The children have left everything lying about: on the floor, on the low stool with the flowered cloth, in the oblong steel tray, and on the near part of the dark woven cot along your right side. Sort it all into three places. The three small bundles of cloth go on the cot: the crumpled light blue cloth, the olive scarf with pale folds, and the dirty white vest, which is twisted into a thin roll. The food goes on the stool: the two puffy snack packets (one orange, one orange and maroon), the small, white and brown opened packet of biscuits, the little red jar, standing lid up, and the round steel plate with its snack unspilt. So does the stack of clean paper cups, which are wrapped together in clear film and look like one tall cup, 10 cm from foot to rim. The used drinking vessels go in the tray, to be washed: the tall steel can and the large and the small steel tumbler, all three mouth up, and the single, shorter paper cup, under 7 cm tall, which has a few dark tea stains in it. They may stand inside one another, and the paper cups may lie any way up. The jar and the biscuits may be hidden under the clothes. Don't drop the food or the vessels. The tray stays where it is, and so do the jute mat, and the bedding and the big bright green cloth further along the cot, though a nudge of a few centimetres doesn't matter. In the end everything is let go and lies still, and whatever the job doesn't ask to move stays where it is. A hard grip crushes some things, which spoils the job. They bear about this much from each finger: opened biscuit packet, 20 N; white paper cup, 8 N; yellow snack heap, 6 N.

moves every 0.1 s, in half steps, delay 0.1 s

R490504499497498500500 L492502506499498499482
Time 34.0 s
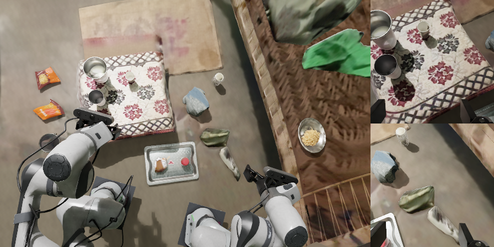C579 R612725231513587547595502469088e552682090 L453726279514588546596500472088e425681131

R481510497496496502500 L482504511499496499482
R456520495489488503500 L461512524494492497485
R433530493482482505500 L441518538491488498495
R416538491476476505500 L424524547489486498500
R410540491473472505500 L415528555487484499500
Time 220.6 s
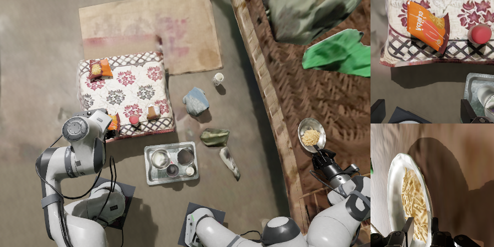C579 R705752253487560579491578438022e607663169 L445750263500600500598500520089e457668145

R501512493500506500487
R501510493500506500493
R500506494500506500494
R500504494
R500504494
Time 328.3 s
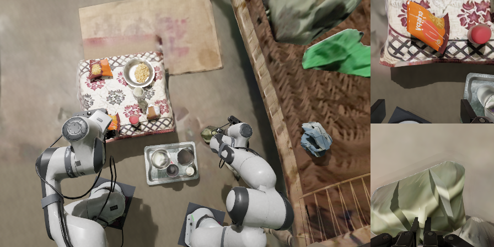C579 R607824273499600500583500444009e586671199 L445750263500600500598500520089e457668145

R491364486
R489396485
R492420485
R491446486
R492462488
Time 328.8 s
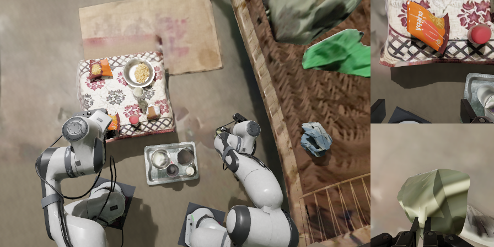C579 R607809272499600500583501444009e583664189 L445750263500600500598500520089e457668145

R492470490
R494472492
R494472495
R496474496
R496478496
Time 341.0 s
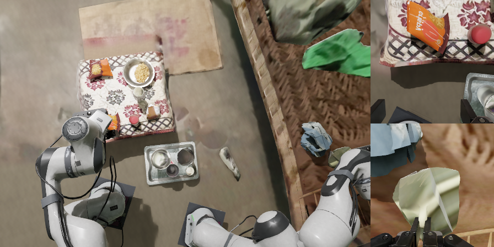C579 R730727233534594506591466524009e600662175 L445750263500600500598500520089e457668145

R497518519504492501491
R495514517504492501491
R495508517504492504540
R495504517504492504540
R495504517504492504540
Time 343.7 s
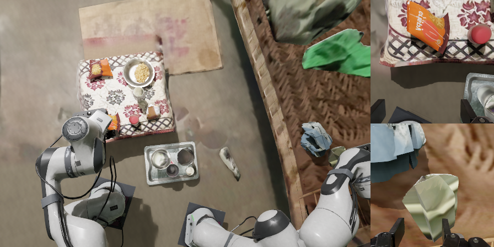C579 R730729236533594509590466527050e601662175 L445750263500600500598500520089e457668145

R473432489
R453422487500500500538
R437420486500500500538
R416442485497498500535
R402468489496498502525
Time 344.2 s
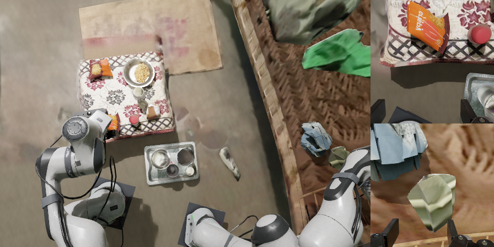C579 R725716235532594509590467528073e597660171 L445750263500600500598500520089e457668145

R391494489494498503515
R383512488494496503505
R383522485494496503500
R382524484496494504500
R380526483496494504500
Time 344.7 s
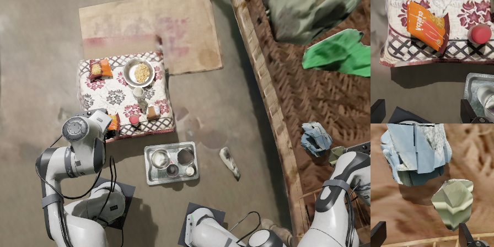C579 R708716235529595506590470531088e590656162 L445750263500600500598500520089e457668145

R382528481496494504500
R383530483494494503500
R386532483496492502500
R387534484496492502500
R389534482496492502500
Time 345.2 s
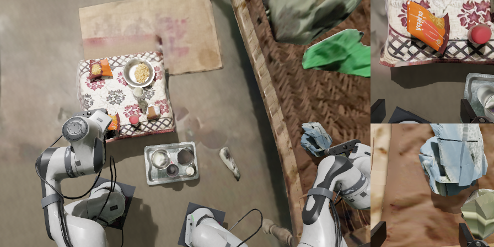C579 R690720235525597504590475536088e583654152 L445750263500600500598500520089e457668145

R390536481494494503500
R393538481494494500500
R394542482494494500500
R397544482494492500500
R397546482494492500500
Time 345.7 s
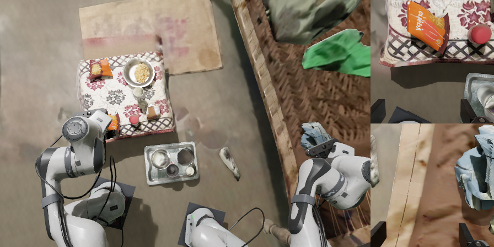C579 R673726235521598502589480540088e578653145 L445750263500600500598500520089e457668145

R402548483494492500500
R404550483494494500500
R407552483494494500500
R410556483494494500500
R413560486493494499500
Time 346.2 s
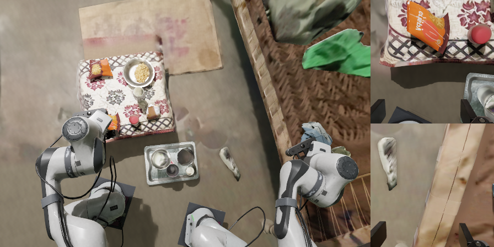C579 R656735235517599498588486545088e575654139 L445750263500600500598500520089e457668145

R417564487494494497500
R420566489494494497500
R428570493497494497500
R433572496497494497500
R439578499
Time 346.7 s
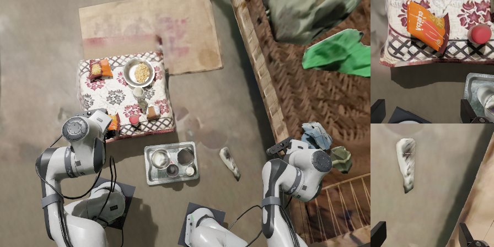C579 R641748234514599492587492549088e573654138 L445750263500600500598500520089e457668145

R442580501500496497500
R448586504499496499500
R451588506
R458594510499496499500
R461598513497496500500
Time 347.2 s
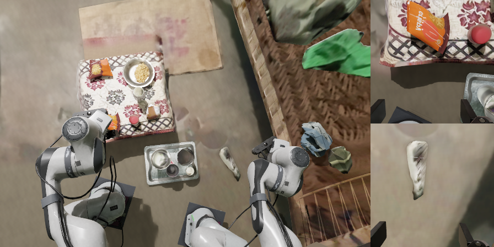C579 R632762235512599489586495551088e574654141 L445750263500600500598500520089e457668145

R465600514
R470600516497498500500
R472602515499498501500
R475602515499498501500
R478604515499498501500
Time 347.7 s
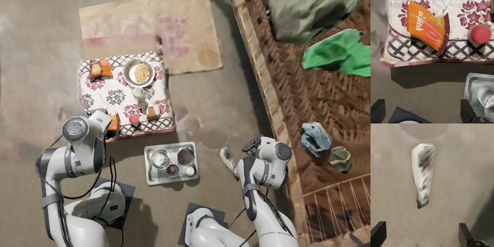C579 R628778236511598486585498552088e577653151 L445750263500600500598500520089e457668145

R482604514499498501500
R485604511499498501500
R486604509
R490602505
R493594502
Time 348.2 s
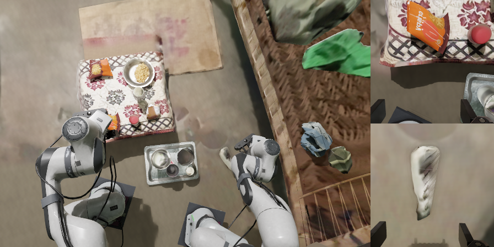C579 R627797238510598483584501554088e581655165 L445750263500600500598500520089e457668145

R494574500
R498560496
R501550493
R502542491
R502536489504502501500
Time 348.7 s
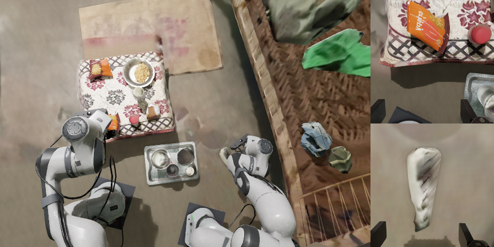C579 R628808237510598483585501553088e584658174 L445750263500600500598500520089e457668145

R499530489
R500524492
R500522492
R500520492
R499522489
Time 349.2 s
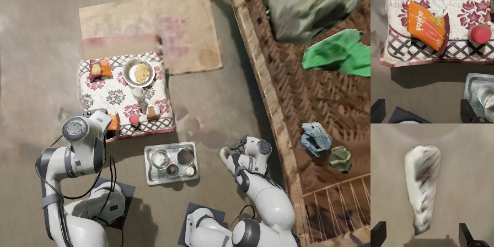C579 R628811237509598482585502552088e585659177 L445750263500600500598500520089e457668145

R498520490
R497514492
R497508492
R495504493
R495502493
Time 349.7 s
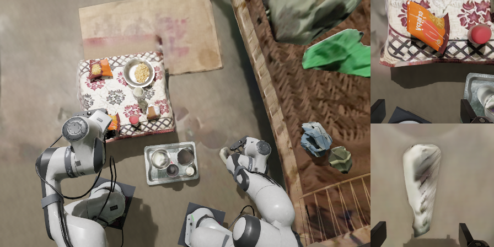C579 R629813236509598482585502552088e586660179 L445750263500600500598500520089e457668145

R495502493
R495502493
R495500493
R497496497
R497494500
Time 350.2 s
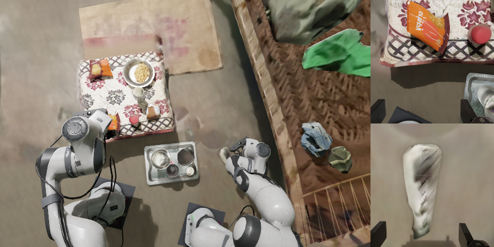C579 R628815235509598484585501553088e586660179 L445750263500600500598500520089e457668145

R497492500
R497492500
R497494500
hold
hold
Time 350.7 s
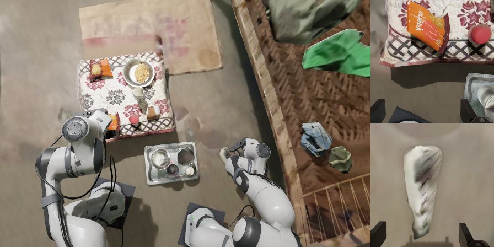C579 R628814236509598485585500553088e586659178 L445750263500600500598500520089e457668145

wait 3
R503508494
R505516491
R508538483
R513558477
R516578471
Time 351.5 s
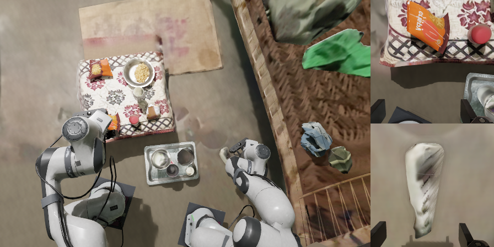C579 R628815233509598485585501553088e587660180 L445750263500600500598500520089e457668145

R518592468
R521598468
R524600468
R524602473
R524602476
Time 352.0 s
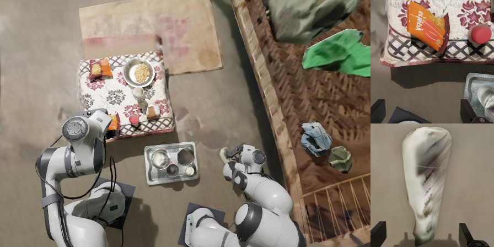C579 R630830226509598485585501553088e591666189 L445750263500600500598500520089e457668145

R520596483
R521592489
R521580498
R520570502
R517558505
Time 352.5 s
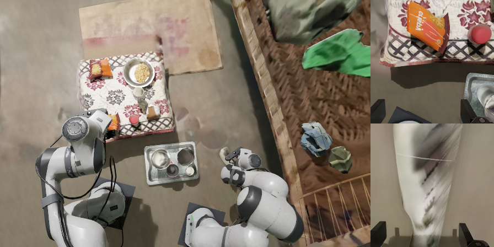C579 R631842222509598484585501553088e595673198 L445750263500600500598500520089e457668145

R516548506
R513536509
R512528508
R510524509501500499460
R509522508501500499460
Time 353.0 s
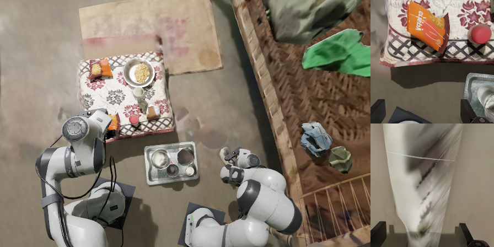C579 R632846222509598484585501553085e597677202 L445750263500600500598500520089e457668145

R507520507500500500460
R507520507500500500460
R507518507500500500460
R506514505500502500460
R506514505500502500460
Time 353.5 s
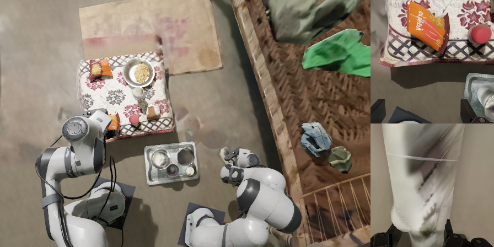C579 R632846223509598484584501554054e597678202 L445750263500600500598500520089e457668145

R506514505500502500460
R506514505
R506514505
R506514505
R506514505
R506506505
R506500505
R506478505
R504458504
R504424504
R503394503
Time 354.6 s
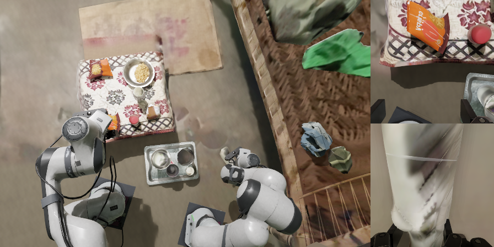C579 R633844223510598484584500554050e596675199 L445750263500600500598500520089e457668145

R500372500501502501460
R491358492501502501460
R484356485500500503466
R479362478500500503477
R476388476500498503487
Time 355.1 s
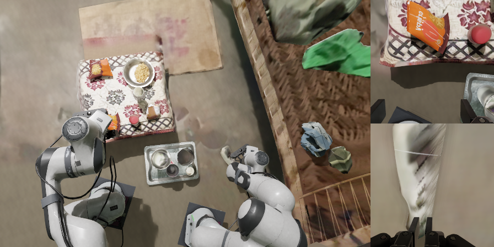C579 R636824226511598485585499552002e591664186 L445750263500600500598500520089e457668145

R476412476
R475444474
R478468477
R479482478
R482488481
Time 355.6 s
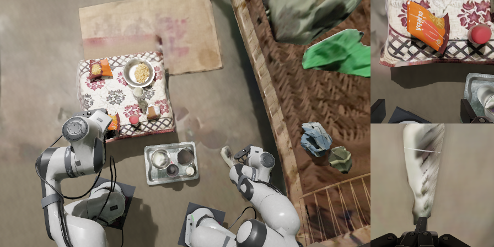C579 R635815226511598486585498553000e587658174 L445750263500600500598500520088e457668145

R484488482
R485488484
R485486487
R490488491
R493490496
